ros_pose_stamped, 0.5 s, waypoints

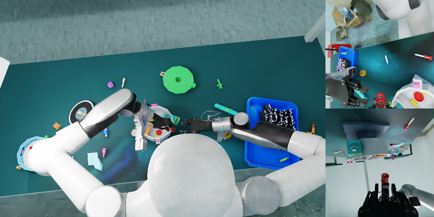R 315 -56 200, 11 92 -39, -97 18 15, 31. L 320 7 198, -22 -62 -75, 4 77 -64, 21. Camera 8 51 1260, 36 -2 -93, -9 -100 -1
right_pose: {position: {x: 0.3147, y: -0.0561, z: 0.2002}, orientation: {x: -0.502, y: 0.664, z: 0.400, w: 0.384}}
right_gripper: {position: 0.0313}
left_pose: {position: {x: 0.3201, y: 0.0066, z: 0.1979}, orientation: {x: -0.057, y: -0.935, z: 0.337, w: 0.097}}
left_gripper: {position: 0.0208}

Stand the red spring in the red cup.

right_pose: {position: {x: 0.3642, y: -0.0911, z: 0.2432}, orientation: {x: -0.439, y: 0.792, z: 0.378, w: 0.190}}
right_gripper: {position: 0.0321}
left_pose: {position: {x: 0.3352, y: 0.0440, z: 0.1748}, orientation: {x: -0.012, y: -0.996, z: 0.091, w: 0.022}}
left_gripper: {position: 0.0000}
